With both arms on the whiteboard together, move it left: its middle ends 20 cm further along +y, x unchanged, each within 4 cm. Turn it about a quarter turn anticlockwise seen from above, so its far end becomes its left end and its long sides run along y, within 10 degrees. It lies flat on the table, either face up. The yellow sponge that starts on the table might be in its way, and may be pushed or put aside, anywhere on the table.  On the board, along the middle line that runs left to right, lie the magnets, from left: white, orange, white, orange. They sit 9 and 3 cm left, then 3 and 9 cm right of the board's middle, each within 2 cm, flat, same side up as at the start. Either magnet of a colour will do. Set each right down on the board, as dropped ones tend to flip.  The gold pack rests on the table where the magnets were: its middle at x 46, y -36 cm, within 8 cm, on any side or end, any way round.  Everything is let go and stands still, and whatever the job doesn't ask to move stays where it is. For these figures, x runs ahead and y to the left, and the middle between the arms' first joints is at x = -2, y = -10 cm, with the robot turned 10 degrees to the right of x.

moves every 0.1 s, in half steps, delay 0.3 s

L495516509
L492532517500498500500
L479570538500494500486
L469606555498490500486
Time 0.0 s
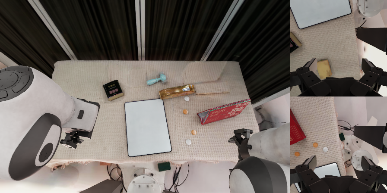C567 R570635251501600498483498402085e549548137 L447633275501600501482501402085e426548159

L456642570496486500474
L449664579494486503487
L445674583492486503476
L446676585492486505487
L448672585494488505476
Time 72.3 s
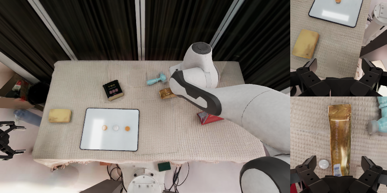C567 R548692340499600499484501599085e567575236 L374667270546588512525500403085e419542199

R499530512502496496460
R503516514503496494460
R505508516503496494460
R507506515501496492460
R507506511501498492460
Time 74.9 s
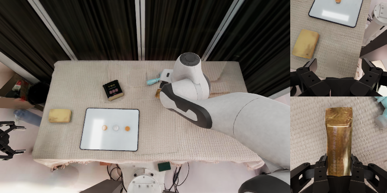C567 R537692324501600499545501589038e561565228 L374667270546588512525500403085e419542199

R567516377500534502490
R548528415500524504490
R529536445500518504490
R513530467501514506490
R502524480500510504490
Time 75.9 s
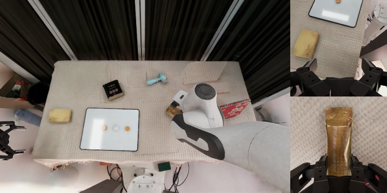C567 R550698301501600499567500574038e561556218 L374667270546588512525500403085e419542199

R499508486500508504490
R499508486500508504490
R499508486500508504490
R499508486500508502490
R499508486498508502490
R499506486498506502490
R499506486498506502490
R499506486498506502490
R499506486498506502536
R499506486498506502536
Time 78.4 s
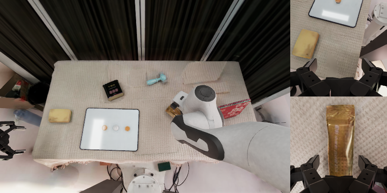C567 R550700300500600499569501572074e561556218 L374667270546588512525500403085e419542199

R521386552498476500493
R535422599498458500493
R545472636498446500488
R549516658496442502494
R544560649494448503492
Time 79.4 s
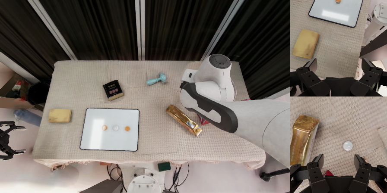C567 R560690327498600501540500592059e567564225 L374667270546588512525500403085e419542199

R504534522500492496500
R506522520501492494500
R506514520501492494500
R506514518501492494500
R504510518501492494500
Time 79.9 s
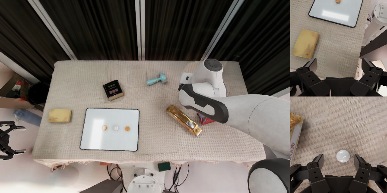C567 R560703330497600498537503593059e571573234 L374667270546588512525501403085e419542199

R504506518501492494500
R504502518501494494500
R504500518501494494500
R506500518501494494500
R506500518501494494500
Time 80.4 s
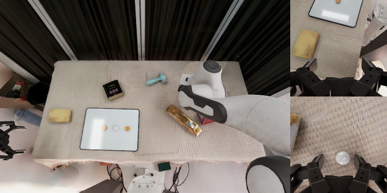C567 R560705330497600499537502593059e571575235 L374667270546588512525501403085e419542199

R505500516499494494500
R503500516499494494500
R503500516499494494500
R503500516499494494500
R503500516499494494500
R505500516499494494500
R503500512500494496500
R503500508
R504500502
R504500502
R504498502
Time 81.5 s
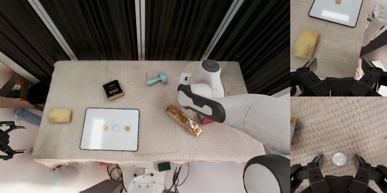C567 R560705332498600500536501593059e570575235 L374667270546588512525501403085e419542199

R504498502
R504498500
hold
hold
hold
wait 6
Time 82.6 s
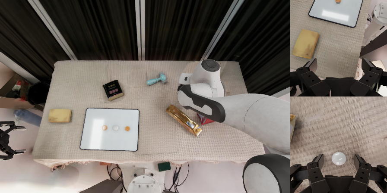C567 R561705332499600499534501594059e570576236 L374667270546588512525501403085e419542199

hold
R500502500500500500460
R500502502500500500460
R500500502500500500460
R500500502500500500460
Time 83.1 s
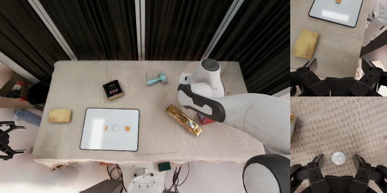C567 R561705332499600499534501594058e570576236 L374667270546588512525501403085e419542199

R500500500500500500473
R500500500500500500473
R500500500500500500473
hold
hold
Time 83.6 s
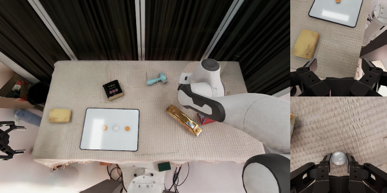C567 R561705332499600499534501594027e570575235 L374667270546588512525501403085e419542199

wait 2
R500476500
R500450498
R496402496
R491356493
R439364472
R391390452
R347444430499504506490
R323488412498508504490
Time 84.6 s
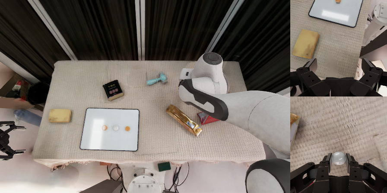C567 R561695334502600499533500594027e568572233 L374667270546588512525501403085e419542199

R316512405496508504490
R321518406498508504490
R329512413500508504490
R338508419502508504490
R342504422502508502490
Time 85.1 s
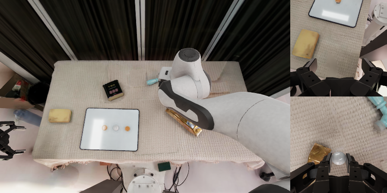C567 R532686326501600498531501595027e560564228 L374667270546588512525501403085e419542199

R342504424504508502490
R343504426504506500490
R341508428504506500490
R339514433502506502490
R337518437502506502490
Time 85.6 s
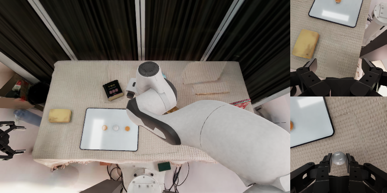C567 R495688312500600498532502595027e547564227 L374667270546588512525501403085e419542199

R334520445502506502490
R333522449502506502490
R331522451500506502490
R331522451498506502490
R345524458498506502490
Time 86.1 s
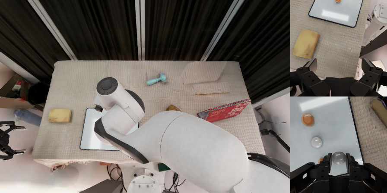C567 R463690299501600499532500595027e534568227 L374667270546588512525501403085e419542199

R358526463498506500490
R399540477500508500490
R435552490500508500490
R470550503500508502490
R491540509500506502490
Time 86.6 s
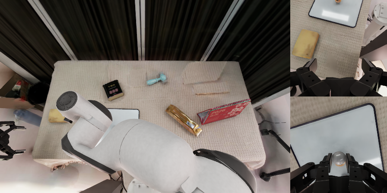C567 R434694289500600499531501595027e521576228 L374667270546588512525501403085e419542199

R497528510500506502490
R495518509502506504490
R490508505502506504490
R488502501502506504490
R488498501502506504490
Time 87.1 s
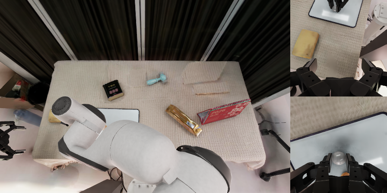C567 R432703289502600498532501595027e517583231 L374667270546588512525501403085e419542199

R488496501502504504490
R490496501502504504490
R490498499502504504490
R490498499502504504490
R490498499502504504490
R490498499502506504490
R490498499502506504490
R492498497
R494498497
R494500497
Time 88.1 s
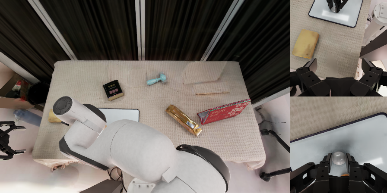C567 R431703289501600498533501595027e517584231 L374667270546588512525501403085e419542199

R494500499
R494500499
R494500499
R494500499
R494500499
R496500496
R498500496
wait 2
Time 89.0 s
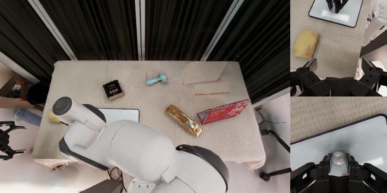C567 R430703289500600499534501594027e516584231 L374667270546588512525501403085e419542199

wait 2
R502504496
R502508496
R502506496
R502506496
R502502498498498500521
R502502498498498500521
R502502498498498500521
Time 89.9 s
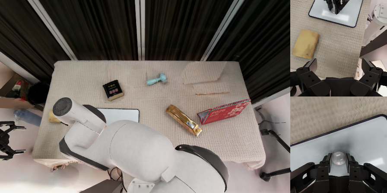C567 R430704289500600499535501594027e516584231 L374667270546588512525501403085e419542199

R502502498498498500514
hold
hold
hold
hold
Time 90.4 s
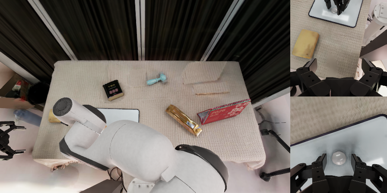C567 R430704289500600499535501594048e516584231 L374667270546588512525501403085e419542199

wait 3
R502478500
R502456498
R514412497
R528374495
R569362490500502498510
R609366480500502498510
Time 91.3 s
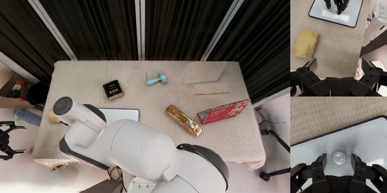C567 R430701289499600498534502594048e519581230 L374667270546588512525501403085e419542199

R649392466498502496519
R675416456498502496510
R678434451496504496518
R670440452498504500509
R646448454500504502514
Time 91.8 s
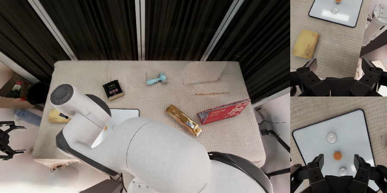C567 R442681292499600500533500594063e528569225 L374667270546588512525501403085e419542199

R627452458500504502506
R597460463500504502508
R573468467
R546476474
R528484477500506504500
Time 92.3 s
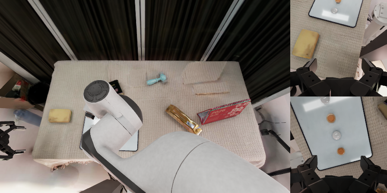C567 R469671288501600498532501595082e540554212 L374667270546588512525501403085e419542199

R514488481500506504500
R508492483500504504500
R505492486501504506500
R505490487501504506500
R505490487501506506500
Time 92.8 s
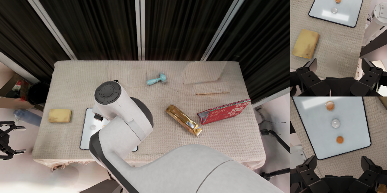C567 R477669286502600499532501595084e543550206 L374667270546588512525501403085e419542199

R505490487500506504500
R505490487500506504500
R505490487500506504500
R507490487500506504500
R507490487500506504500
R507490489
R505490491
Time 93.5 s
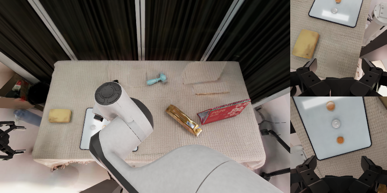C567 R477669285502600499532501595084e543550206 L374667270546588512525501403085e419542199

R505492493
R506494495
R506494495
R504496496
R504496498
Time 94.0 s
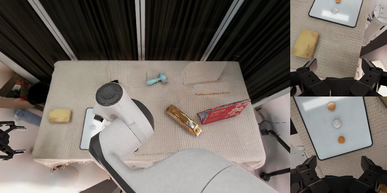C567 R477668285501600499533501594084e543549204 L374667270546588512525501403085e419542199

R504496498
R504496498
R504496498
R504496498
R504496498
R504498498
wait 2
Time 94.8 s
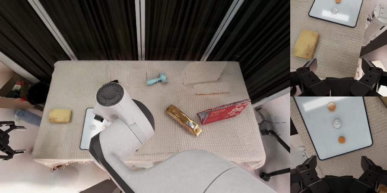C567 R477668284500600499534501594084e543549204 L374667270546588512525501403085e419542199

hold
hold
hold
hold
hold
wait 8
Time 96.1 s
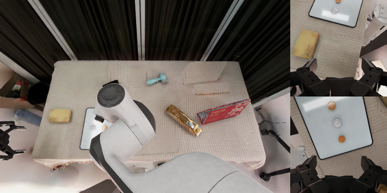C567 R478668284500600499534501594084e543549203 L374667270546588512525501403085e419542199

done
